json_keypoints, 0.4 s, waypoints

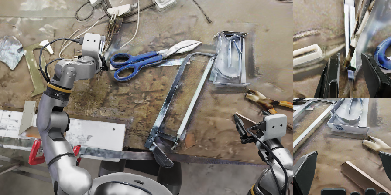R 300 -271 112, 72 34 -61, 39 -92 -5, 82. L 382 233 26, 48 8 -87, 15 -99 0, 27. Camera 152 4 802, 18 5 -98, 25 -97 0
{"right": {"points": [214.1, -312.0, 185.3, 280.0, -224.6, 114.6, 320.2, -318.0, 109.8]}, "left": {"points": [324.2, 223.7, 131.0, 385.2, 209.6, 26.0, 378.0, 255.9, 26.0]}}

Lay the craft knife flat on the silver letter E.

{"right": {"points": [214.1, -312.0, 185.3, 280.0, -224.6, 114.6, 320.2, -318.0, 109.9]}, "left": {"points": [323.6, 222.9, 111.2, 384.8, 209.5, 6.3, 377.9, 254.9, 6.6]}}
